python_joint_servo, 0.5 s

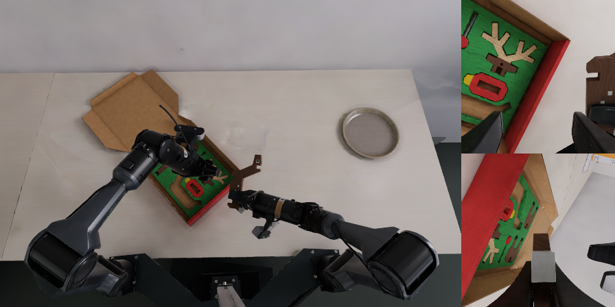R joints 28 85 -18 -41 -44 -87, 202 -27 139, 37 85 -38, -11 45 89, 10. L joints -33 93 -74 -19 66 -6, 257 64 197, 4 -33 -94, -35 -89 29, 57. Camera 7 -11 956, 37 -1 -93, -2 -100 0
right.servo_j([0.492, 1.492, -0.312, -0.722, -0.772, -1.520])
right.gripper.move(0.010)
left.servo_j([-0.581, 1.629, -1.298, -0.330, 1.146, -0.111])
left.gripper.move(0.057)

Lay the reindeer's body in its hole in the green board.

right.gripper.move(0.000)
left.servo_j([-0.735, 1.604, -1.295, -0.359, 1.023, -0.399])
